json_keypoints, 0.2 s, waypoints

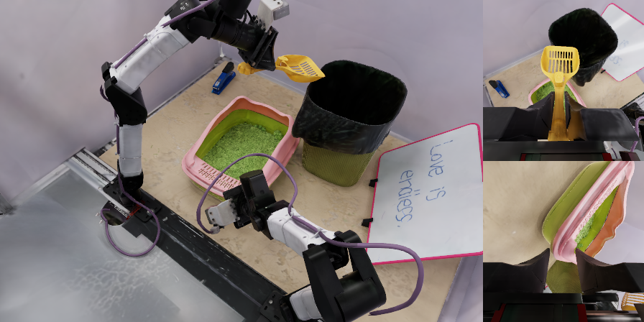R 187 -10 94, 30 65 -70, 28 64 71, 52. L 378 71 397, 73 -42 -54, -48 -88 3, 22. Camera -272 -337 938, 50 39 -78, 61 -79 0
{"right": {"points": [151.2, -88.4, 178.3, 176.4, -33.6, 68.4, 196.9, 12.7, 120.0]}, "left": {"points": [290.4, 121.3, 461.8, 367.9, 52.3, 398.0, 388.2, 89.1, 396.6]}}

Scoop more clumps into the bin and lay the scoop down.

{"right": {"points": [151.3, -88.5, 178.3, 177.5, -31.6, 70.8, 196.2, 10.4, 117.6]}, "left": {"points": [247.1, 147.2, 475.8, 330.3, 97.7, 404.2, 337.7, 116.3, 402.7]}}
